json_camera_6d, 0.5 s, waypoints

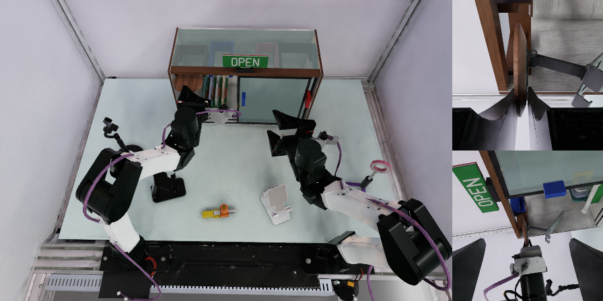R 145 -82 886, -17 -80 58, -8 60 80, 86. L -125 -192 940, 8 -87 49, 2 50 87, 10. Camera 955, -2 -51 -86
{"right": {"position": [0.145, -0.082, 0.886], "rotation": [0.982, -0.088, 0.164, -0.079, 0.599, 0.797], "gripper": 0.086}, "left": {"position": [-0.125, -0.192, 0.940], "rotation": [0.996, 0.061, -0.059, 0.020, 0.497, 0.868], "gripper": 0.010}}

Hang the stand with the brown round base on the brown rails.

{"right": {"position": [0.145, -0.081, 0.887], "rotation": [0.983, -0.089, 0.163, -0.078, 0.600, 0.796], "gripper": 0.086}, "left": {"position": [-0.119, -0.208, 0.953], "rotation": [0.996, 0.072, -0.048, 0.007, 0.480, 0.877], "gripper": 0.000}}
